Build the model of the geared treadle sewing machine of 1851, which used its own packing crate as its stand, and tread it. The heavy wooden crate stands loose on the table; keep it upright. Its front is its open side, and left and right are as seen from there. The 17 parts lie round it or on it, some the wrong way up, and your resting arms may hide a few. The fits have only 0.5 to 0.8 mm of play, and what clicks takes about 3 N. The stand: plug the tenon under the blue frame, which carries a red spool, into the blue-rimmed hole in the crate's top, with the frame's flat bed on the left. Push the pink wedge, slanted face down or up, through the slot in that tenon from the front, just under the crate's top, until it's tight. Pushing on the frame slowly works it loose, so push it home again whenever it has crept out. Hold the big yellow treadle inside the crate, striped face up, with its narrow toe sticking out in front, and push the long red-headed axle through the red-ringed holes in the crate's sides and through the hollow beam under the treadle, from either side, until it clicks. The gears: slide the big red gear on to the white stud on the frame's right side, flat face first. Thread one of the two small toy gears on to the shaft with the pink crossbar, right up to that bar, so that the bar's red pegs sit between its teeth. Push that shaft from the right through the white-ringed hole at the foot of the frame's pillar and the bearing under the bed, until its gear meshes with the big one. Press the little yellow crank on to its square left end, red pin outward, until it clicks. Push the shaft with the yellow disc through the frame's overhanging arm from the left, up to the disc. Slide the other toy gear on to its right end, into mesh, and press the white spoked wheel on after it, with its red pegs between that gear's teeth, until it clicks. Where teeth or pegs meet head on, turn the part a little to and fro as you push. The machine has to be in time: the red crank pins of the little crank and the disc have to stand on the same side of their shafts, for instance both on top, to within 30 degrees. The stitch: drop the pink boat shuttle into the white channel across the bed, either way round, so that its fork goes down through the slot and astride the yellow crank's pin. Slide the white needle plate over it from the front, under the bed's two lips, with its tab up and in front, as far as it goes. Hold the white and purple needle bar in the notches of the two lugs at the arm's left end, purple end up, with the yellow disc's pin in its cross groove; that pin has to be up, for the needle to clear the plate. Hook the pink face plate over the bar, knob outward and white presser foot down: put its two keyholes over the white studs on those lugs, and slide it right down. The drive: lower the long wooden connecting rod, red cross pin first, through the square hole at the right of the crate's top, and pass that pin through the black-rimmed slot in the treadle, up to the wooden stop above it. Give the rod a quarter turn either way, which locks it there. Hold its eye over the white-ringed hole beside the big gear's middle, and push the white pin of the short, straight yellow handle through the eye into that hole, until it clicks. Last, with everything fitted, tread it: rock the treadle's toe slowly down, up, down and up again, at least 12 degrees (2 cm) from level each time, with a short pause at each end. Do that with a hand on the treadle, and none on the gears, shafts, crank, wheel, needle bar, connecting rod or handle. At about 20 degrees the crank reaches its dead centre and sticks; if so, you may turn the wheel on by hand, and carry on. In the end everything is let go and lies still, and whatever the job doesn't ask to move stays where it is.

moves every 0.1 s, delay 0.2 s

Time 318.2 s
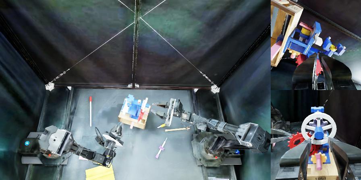C563 R530746350404500528528500596031 L490767333532502595454413517000

L513521491494506503500
L514522496493506503500
L514523497493507503500
L512520499494506502500
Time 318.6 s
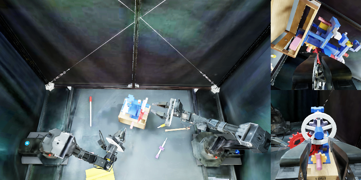C563 R530746350404500528528500596031 L495775328540511591459413528000

L509516501496504502500
L506511503497502501500
L505508504497502501500
L505508505497502501500
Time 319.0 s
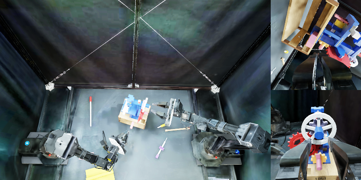C563 R530746350404500528528500596031 L499782326546518587464414537000

L504508506497502501500
L503508507498502501500
L502508507498502501500
L501509507498502502500
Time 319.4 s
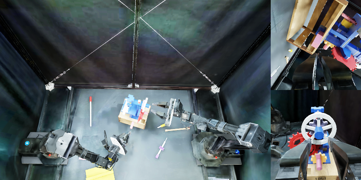C563 R530746350404500528528500596031 L501784326549521585466415541000

L500506506
L497505506
L496503506
L496503505
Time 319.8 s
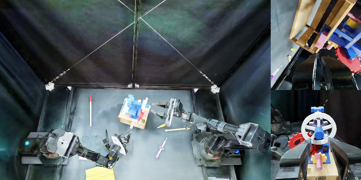C563 R530746350404500528528500596031 L503786326551523583467416544000

L496503506
L496503505
L496502505
L498501503
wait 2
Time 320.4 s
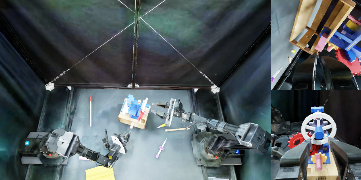C563 R530746350404500528528500596031 L502787327550524583468416543000

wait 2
L501499503
L502499506
L501500506
L501499506
L502499505
